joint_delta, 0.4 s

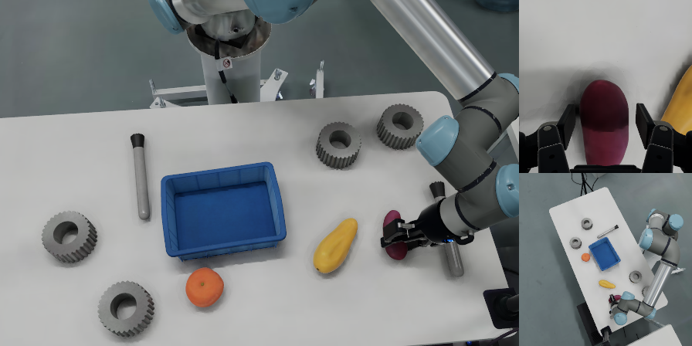R joints 159 -140 -61 -84 75 48, 446 596 26, 13 -33 -94, 36 -86 35, 61. Camera 850 440 966, -42 -17 -89, -39 92 1

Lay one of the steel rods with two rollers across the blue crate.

R503504518477501503503
